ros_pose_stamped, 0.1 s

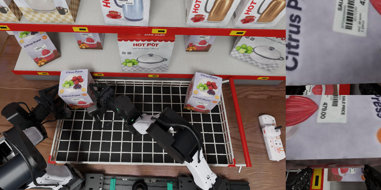R 363 212 151, 58 82 -4, 3 3 100, 63. L 343 348 156, 88 -44 -16, -19 -3 -98, 62. Camera 21 4 864, 41 0 -91, 3 -100 1
right_pose: {position: {x: 0.3628, y: 0.2119, z: 0.1509}, orientation: {x: 0.221, y: 0.686, z: 0.661, w: 0.207}}
right_gripper: {position: 0.0625}
left_pose: {position: {x: 0.3432, y: 0.3482, z: 0.1560}, orientation: {x: -0.436, y: 0.625, z: -0.569, w: 0.310}}
left_gripper: {position: 0.0620}

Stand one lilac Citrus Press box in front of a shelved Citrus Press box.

right_pose: {position: {x: 0.3243, y: 0.2218, z: 0.2032}, orientation: {x: 0.171, y: 0.682, z: 0.688, w: 0.180}}
right_gripper: {position: 0.0618}
left_pose: {position: {x: 0.3312, y: 0.3101, z: 0.2000}, orientation: {x: -0.382, y: 0.643, z: -0.602, w: 0.278}}
left_gripper: {position: 0.0618}
